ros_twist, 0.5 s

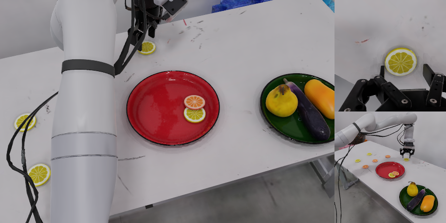R 715 244 32, 7 14 -99, -92 39 -1, 66. Camera -2 3 707, 56 15 -81, 19 -98 -4

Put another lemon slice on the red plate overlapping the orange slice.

twist: {linear: {x: 0.000, y: -0.001, z: -0.012}, angular: {x: 0.02, y: 0.00, z: 0.06}}
gripper: {position: 0.066}
